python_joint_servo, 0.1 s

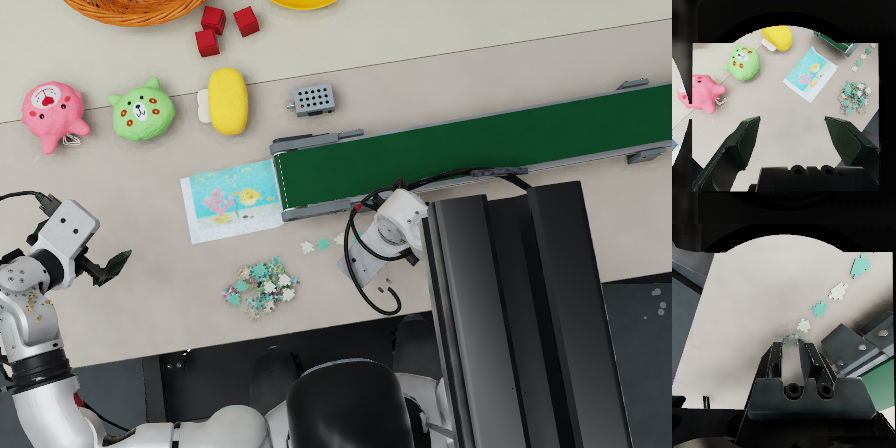R joints -84 -58 87 -19 7 29 65, 245 -105 38, 2 -2 -100, 81 59 1, 17. L joints -61 95 -46 18 -47 28 -71, 300 279 155, 40 -49 -77, -77 -64 1, 76. Camera 89 7 1240, 15 -3 -99, -18 -98 0
right.servo_j([-1.473, -1.020, 1.519, -0.340, 0.121, 0.504, 1.137])
right.gripper.move(0.017)
left.servo_j([-1.060, 1.658, -0.800, 0.307, -0.823, 0.497, -1.235])
left.gripper.move(0.076)

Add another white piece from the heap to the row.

right.servo_j([-1.411, -1.088, 1.539, -0.163, 0.085, 0.219, 1.112])
right.gripper.move(0.014)
